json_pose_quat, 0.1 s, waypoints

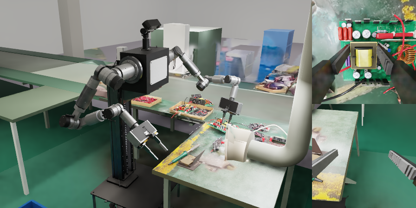R 402 -408 167, 79 -1 -61, -1 -100 1, 92. L 530 317 65, -11 -23 -97, -89 45 0, 44. Base. Camera 944 -1447 851, -45 82 -34, 88 48 0
{"right": {"position": [0.402, -0.408, 0.167], "rotation": [0.005, 0.897, -0.002, 0.441], "gripper": 0.092}, "left": {"position": [0.530, 0.317, 0.065], "rotation": [0.109, 0.522, -0.843, 0.068], "gripper": 0.044}, "base": [0.000, 0.000, 0.000]}

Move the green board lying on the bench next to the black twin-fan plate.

{"right": {"rotation": [0.006, 0.897, -0.001, 0.442]}, "left": {"position": [0.526, 0.308, 0.070], "rotation": [0.113, 0.526, -0.840, 0.070], "gripper": 0.000}, "base": [0.000, 0.000, -0.001]}
